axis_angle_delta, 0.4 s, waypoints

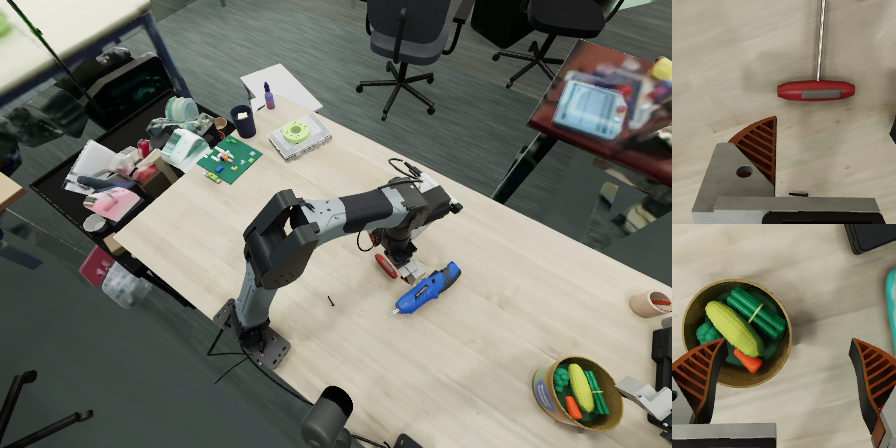R 285 -472 176, 39 -4 -92, -26 -96 -7, 107. L 329 67 83, 0 -2 -100, -35 -94 2, 98. Camera 3 -5 807, 40 29 -87, 57 -82 0

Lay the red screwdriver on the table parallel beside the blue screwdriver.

right position: 0.0 0.0 0.0; gripper: 10.8
left position: 0.6 0.2 1.1; rotation: -0.03 -1.00 0.01 2.5; gripper: 9.9
